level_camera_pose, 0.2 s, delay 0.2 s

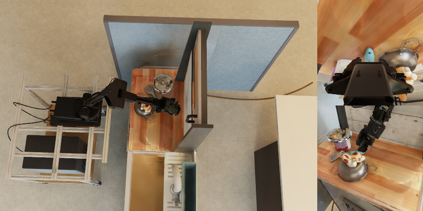R 18 1383 405, -33 86 40, -79 -1 -61, 31. Camera 1420, 0 96 28, 100 0 0
R505846351467586540421499439031

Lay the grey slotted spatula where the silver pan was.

R504848353468586540421499439031
